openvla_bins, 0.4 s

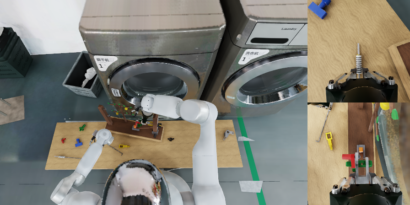R -71 137 1259, -17 45 88, 20 -85 48, 30. L -381 308 1395, -24 33 91, 48 -78 41, 13. Camera 1491, -2 -47 -88

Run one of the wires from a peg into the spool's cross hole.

128 128 128 128 128 128 0 135 116 90 151 135 119 0
